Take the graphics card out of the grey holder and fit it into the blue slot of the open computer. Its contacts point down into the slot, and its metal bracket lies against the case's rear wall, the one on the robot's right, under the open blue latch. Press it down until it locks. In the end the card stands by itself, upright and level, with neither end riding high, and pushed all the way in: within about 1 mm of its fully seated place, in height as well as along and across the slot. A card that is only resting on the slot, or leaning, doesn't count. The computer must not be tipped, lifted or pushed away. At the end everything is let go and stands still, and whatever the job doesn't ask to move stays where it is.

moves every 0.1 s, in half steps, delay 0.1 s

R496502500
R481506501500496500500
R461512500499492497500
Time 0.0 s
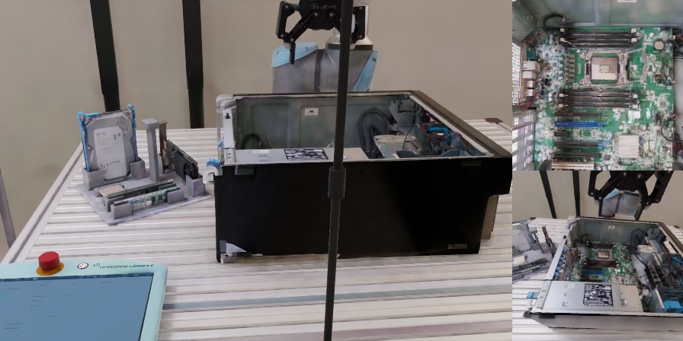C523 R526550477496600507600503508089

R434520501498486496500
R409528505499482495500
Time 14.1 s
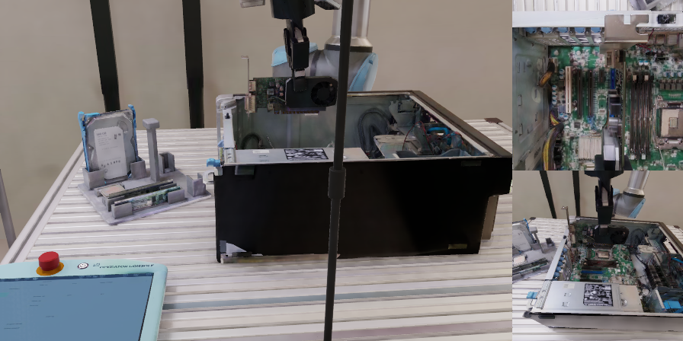C523 R518561474511599498493503600015

R482730510
R490692517
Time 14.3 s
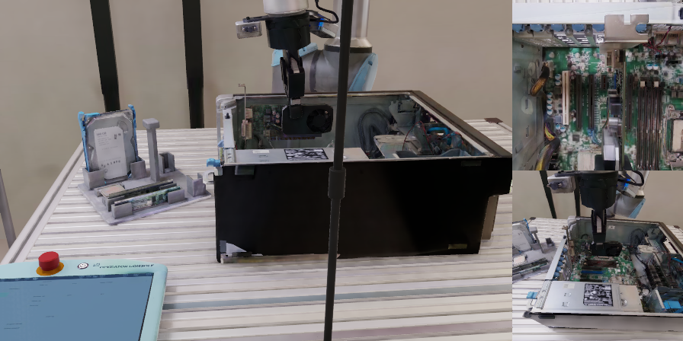C523 R516574474510599498493502600015

R494634518
R497580512
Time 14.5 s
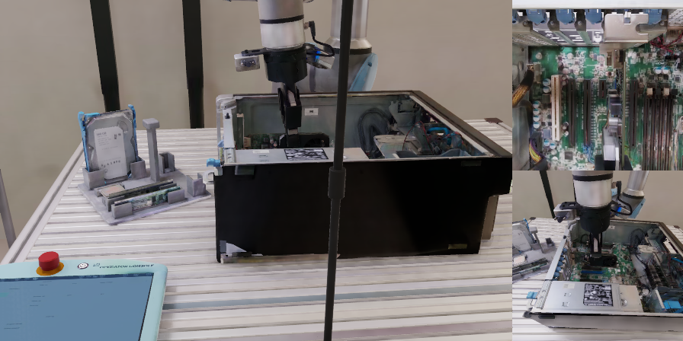C523 R516586474510599498493502600015

R498542508
R498520503
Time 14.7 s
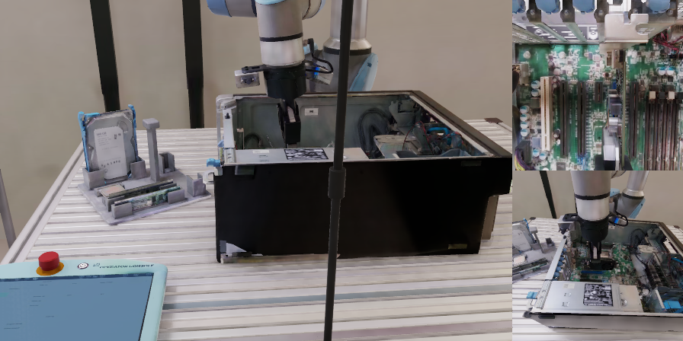C523 R516592475510599498493502600015

R498510503
R499506502
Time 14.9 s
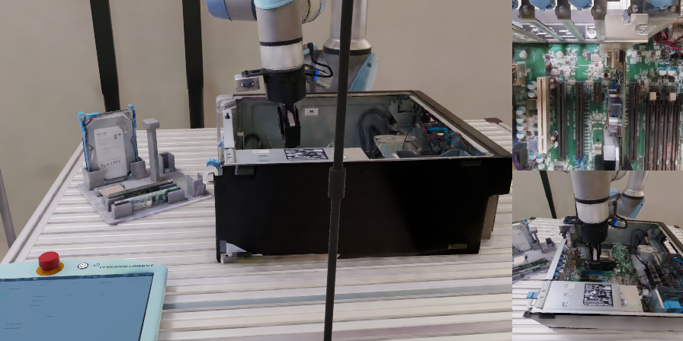C523 R516594475510599498493502600015

hold
hold
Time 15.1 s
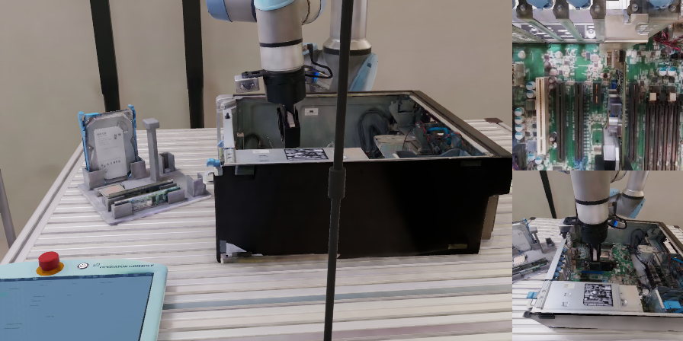C523 R516594476510599499493502600015

hold
hold
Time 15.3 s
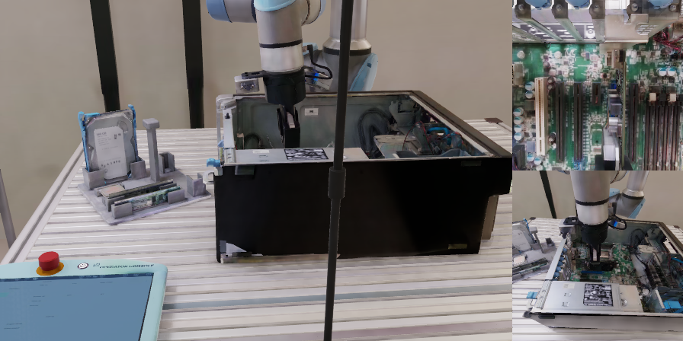C523 R515594476510599499493502600015

hold
R497500501
R495500501
R490502501
R488502500
R488504500
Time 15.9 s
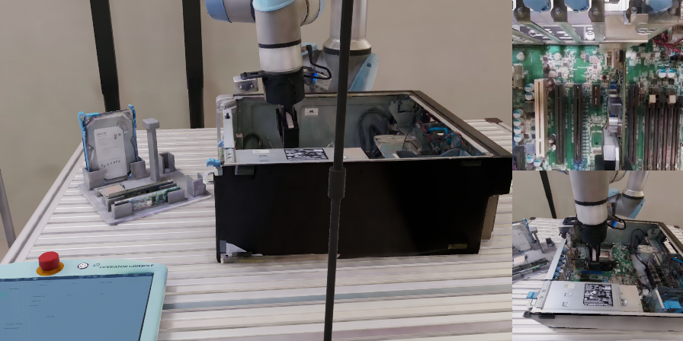C523 R515594476510599499493502600015

R490504501
R491506499
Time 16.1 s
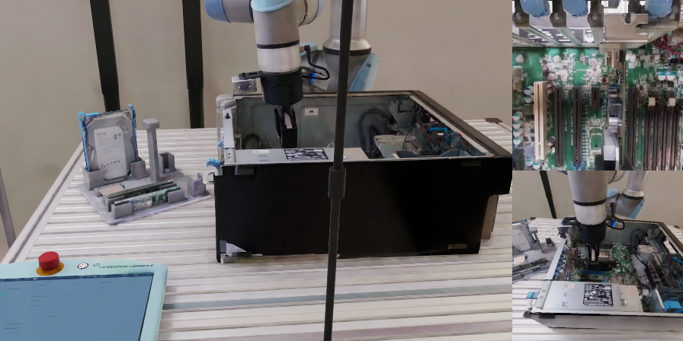C523 R514595476510599499493502600015

R491506499
R493508500
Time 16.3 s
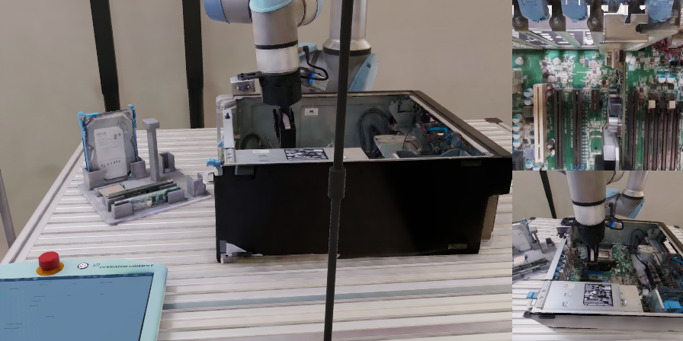C523 R514595476510599499493502600015

R493508500
R496508500
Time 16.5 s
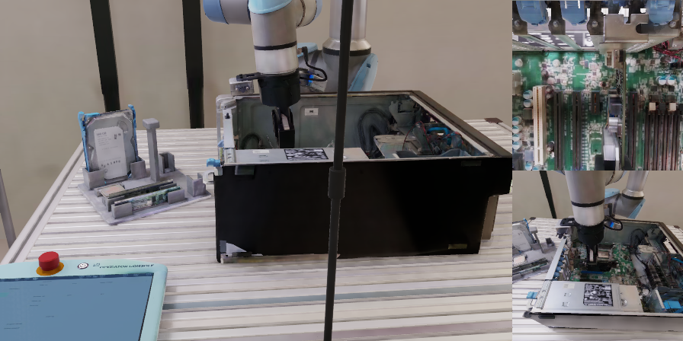C523 R513595476510599499493502600015

R496506500
R497506501
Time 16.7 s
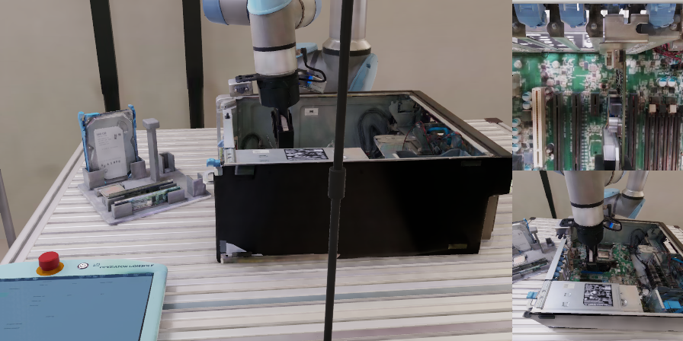C523 R513596476510599499493502600015

R498508499
R500508500
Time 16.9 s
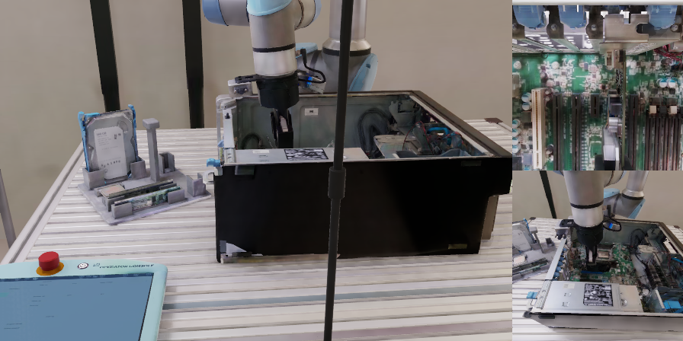C523 R512596476510599499493502600015

R500508500
R500506500
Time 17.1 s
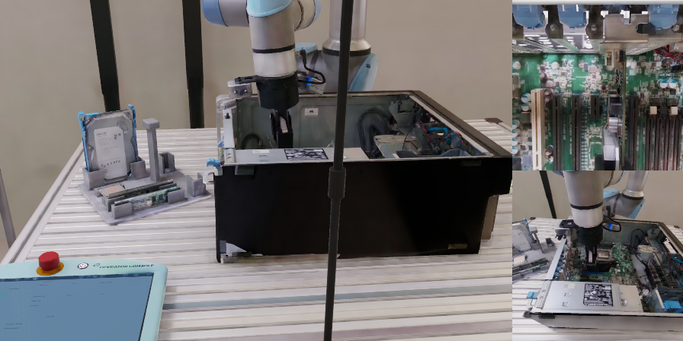C523 R512597476510599499493502600015

R500506500
R500506500
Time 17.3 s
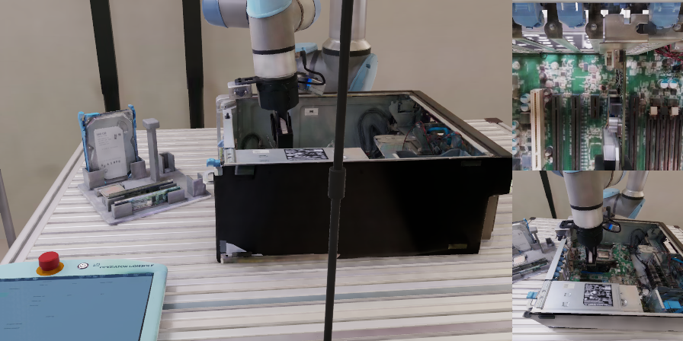C523 R512597476510599499493502600014

R500508500
R500508500
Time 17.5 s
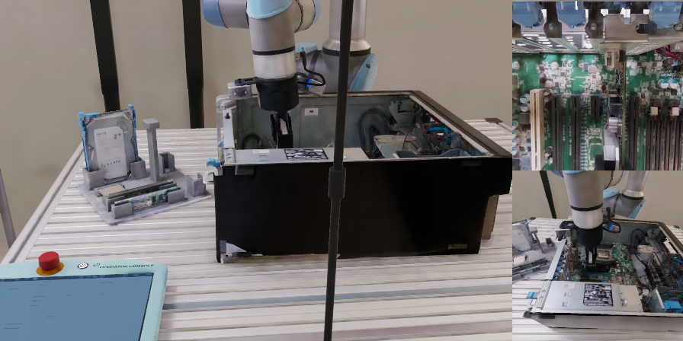C523 R512597476510599499493502600014

R500506500
R500504500
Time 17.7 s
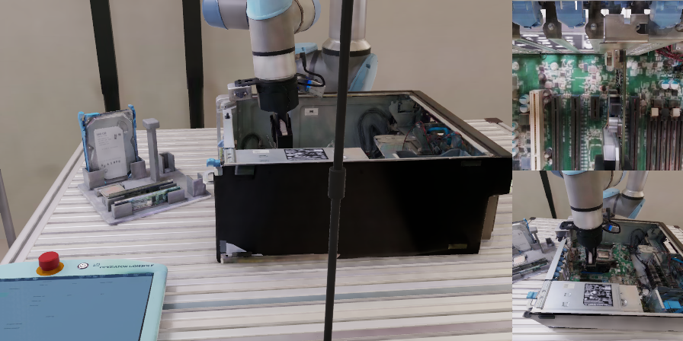C523 R512598476510599499493502600014

hold
hold
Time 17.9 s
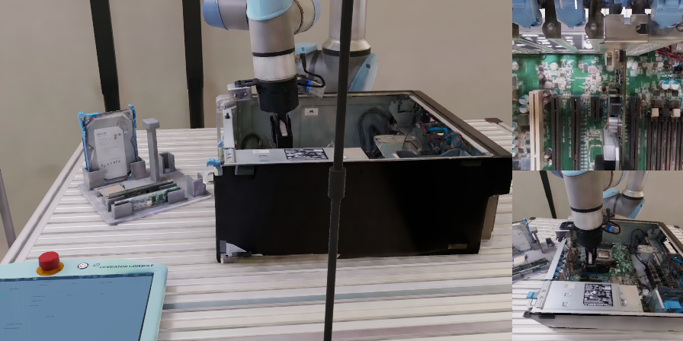C523 R512598476510599499493502600014

hold
R502504501
R502504501
R502506501
R502506501
R500508500
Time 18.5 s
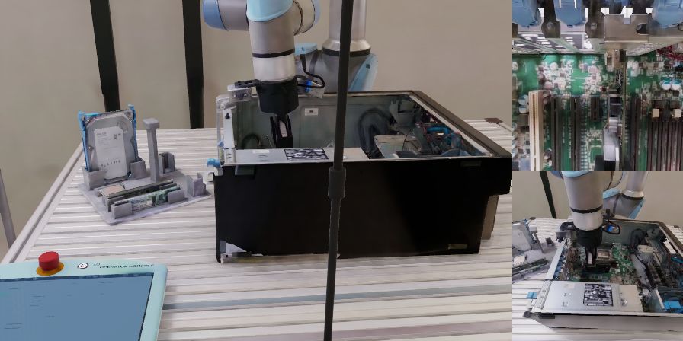C523 R512598476510599499493502600014

R500508500
R500508500
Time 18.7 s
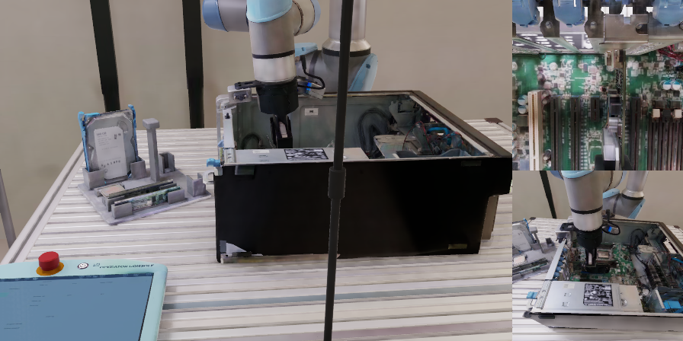C523 R512599476510599499493502600014

R500508500
R500506500
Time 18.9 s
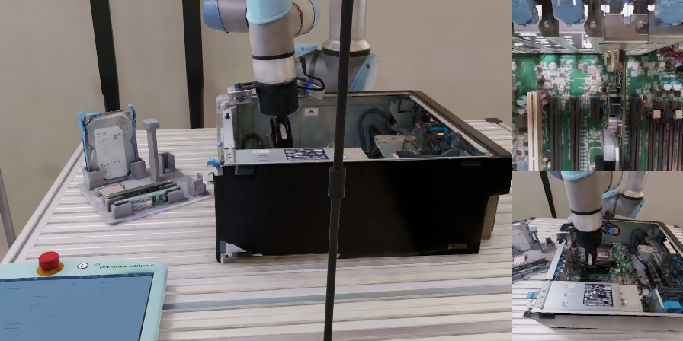C523 R512599476510599499493502600014

R502504501
R501504503
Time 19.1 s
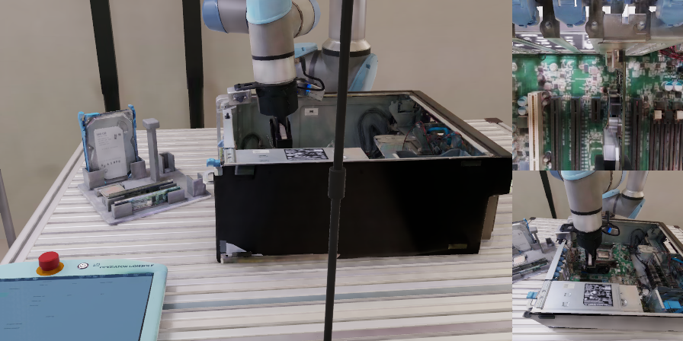C523 R512599475510599498493502600015

R501504503
R501504503
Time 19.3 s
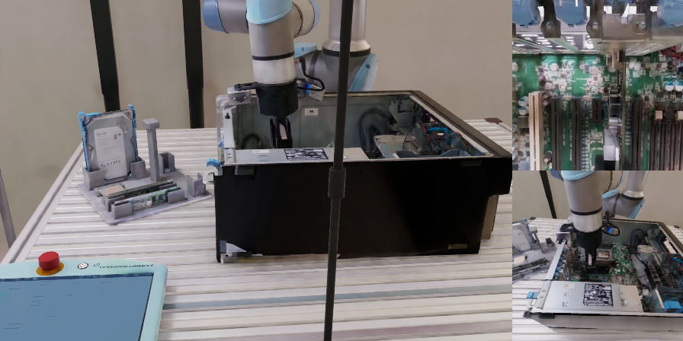C523 R512599475510599498493503600015

R501504503
R501504503
R501504503
R501504503
R502504504
R502504504
R502504504
R501504503
R501504503503498499523
R501504503503500499523
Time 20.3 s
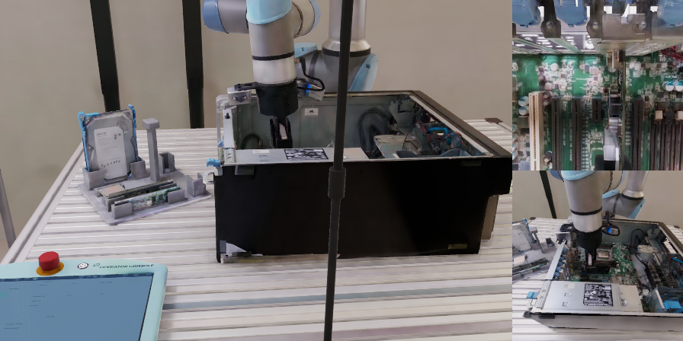C523 R512599475510599498493503600015

R502504504503498499523
R501504503503500499523
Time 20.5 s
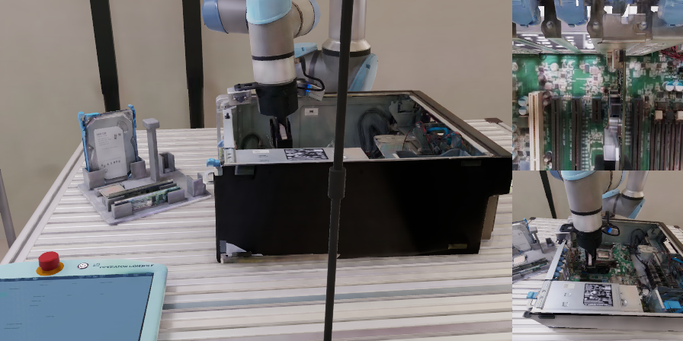C523 R512600476510599499493502600019

R501500503500500500515
hold
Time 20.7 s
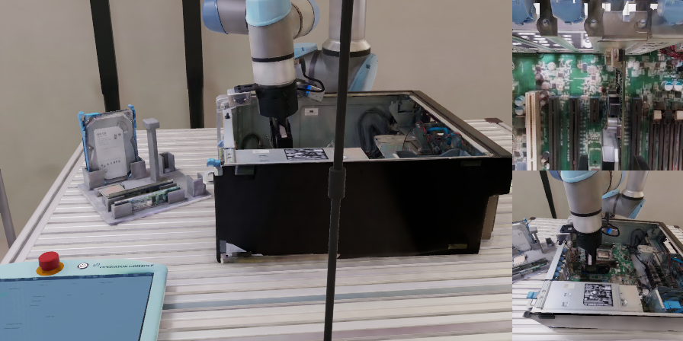C523 R512600476510599499493502600038

hold
hold
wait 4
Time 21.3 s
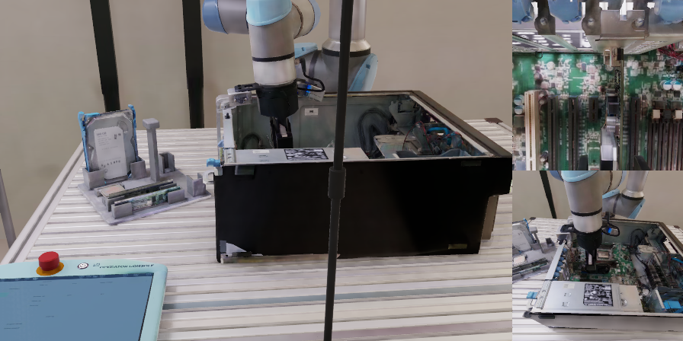C523 R512600476510599499493502600038

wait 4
R498486496
R494446490
R493388484
R493328484
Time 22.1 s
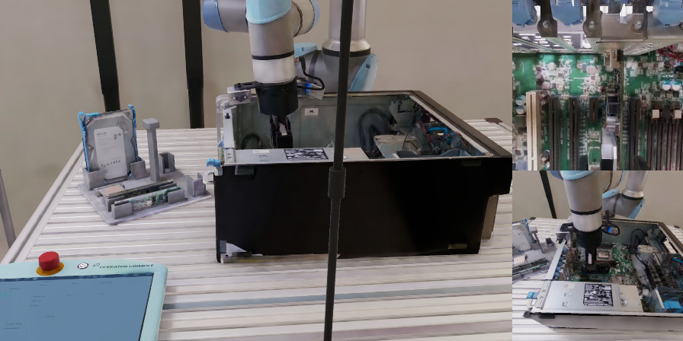C523 R512598476510599499493502600038

R497288494
R504280505
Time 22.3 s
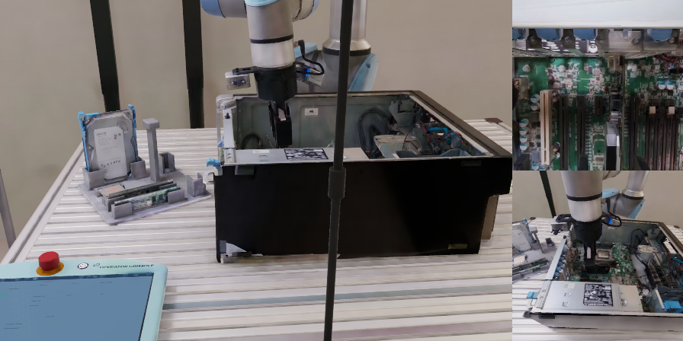C523 R511589474510599499493502600038

R506312513
R508368514
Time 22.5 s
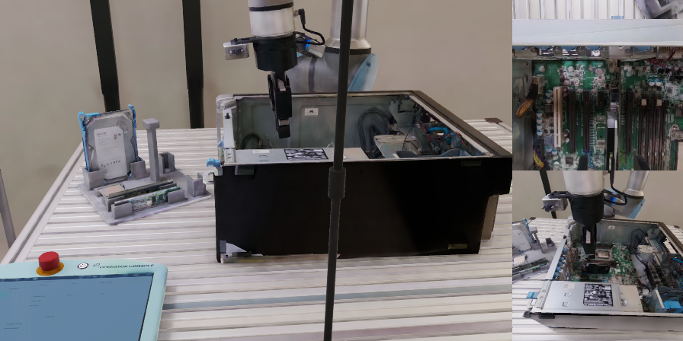C523 R511576474510599499493502600038

R506418510
R503456506
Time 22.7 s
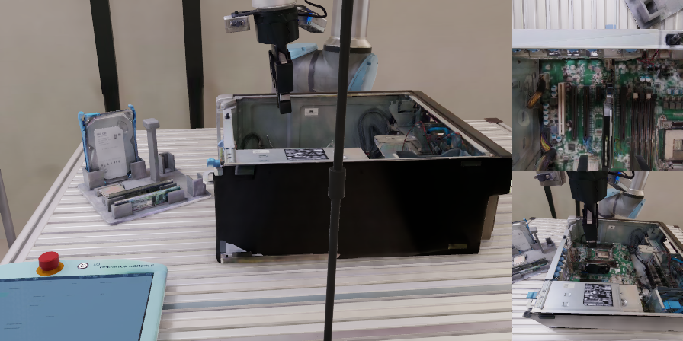C523 R512567475510599499493502600038

R502478504
R502488501
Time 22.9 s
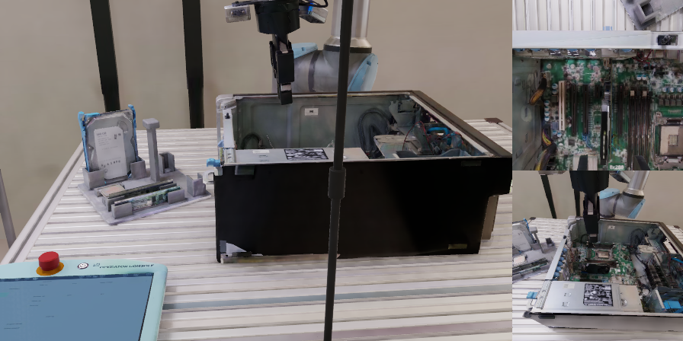C523 R512564476510599499493502600038

R500494500
hold
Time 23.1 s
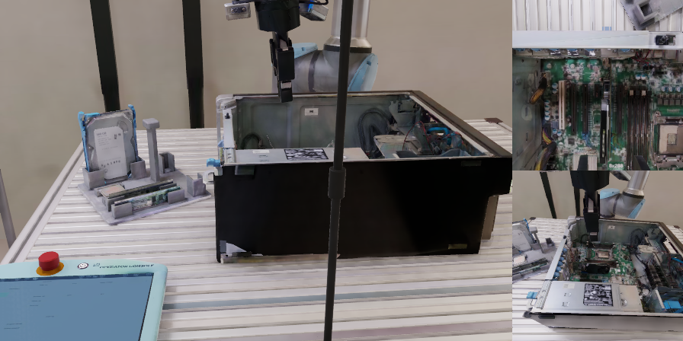C523 R512563476510599499493502600038

hold
hold
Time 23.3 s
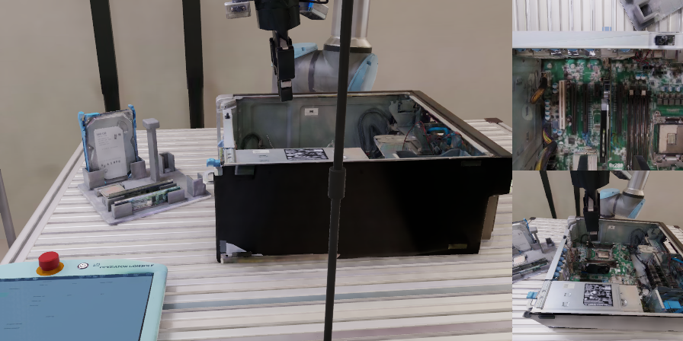C523 R512562476510599499493502600038

hold
hold
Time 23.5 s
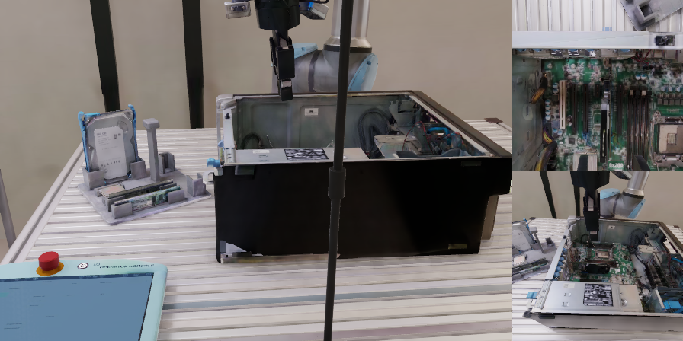C523 R512562476510599499493502600038

hold
hold
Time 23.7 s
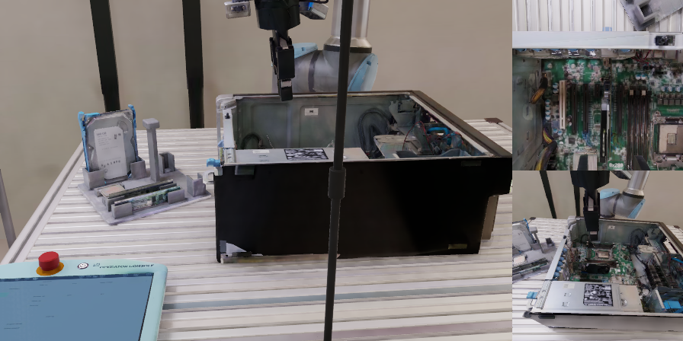C523 R512562476510599499493502600038

hold
hold
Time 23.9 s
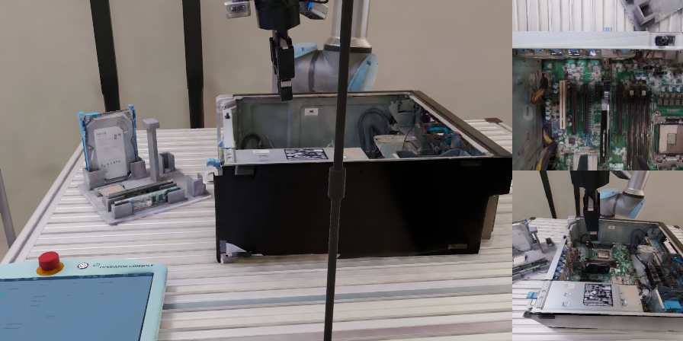C523 R512562476510599499493502600038

hold
hold
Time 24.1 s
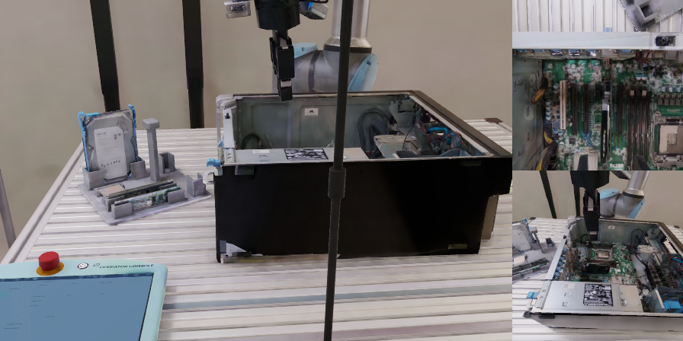C523 R512562476510599499493502600038

hold
hold
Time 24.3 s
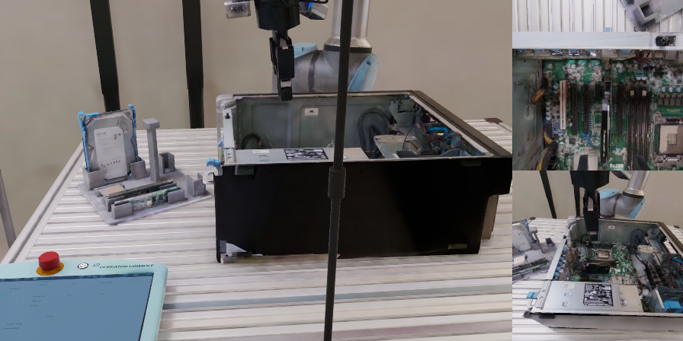C523 R512562476510599499493502600038

hold
hold
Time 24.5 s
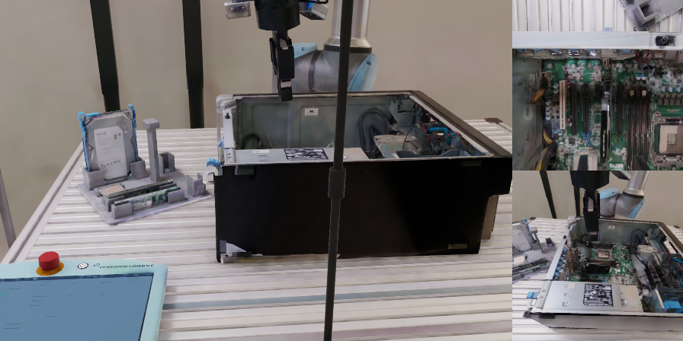C523 R512562476510599499493502600038

done
